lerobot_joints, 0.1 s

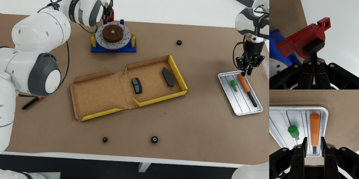R joints -23 34 16 -88 -18 92 -14, 548 -551 63, -49 -11 -87, 22 -98 0, 29. L joints -20 52 0 -63 1 152 -93, 874 144 112, 57 -17 -80, 78 -22 59, 0. Camera -9 7 837, 49 -1 -87, 4 -100 4
{"right_j1.pos": -22.9, "right_j2.pos": 33.7, "right_j3.pos": 15.7, "right_j4.pos": -88.0, "right_j5.pos": -17.9, "right_j6.pos": 92.2, "right_j7.pos": -13.8, "right_grip.pos": 33, "left_j1.pos": -20.1, "left_j2.pos": 51.6, "left_j3.pos": -0.4, "left_j4.pos": -63.3, "left_j5.pos": 1.4, "left_j6.pos": 152.5, "left_j7.pos": -92.6, "left_grip.pos": 0}

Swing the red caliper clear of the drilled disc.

{"right_j1.pos": -22.9, "right_j2.pos": 33.7, "right_j3.pos": 15.7, "right_j4.pos": -88.0, "right_j5.pos": -17.9, "right_j6.pos": 92.2, "right_j7.pos": -13.8, "right_grip.pos": 34, "left_j1.pos": -20.3, "left_j2.pos": 51.1, "left_j3.pos": -0.2, "left_j4.pos": -63.7, "left_j5.pos": 1.7, "left_j6.pos": 152.2, "left_j7.pos": -92.5, "left_grip.pos": 0}
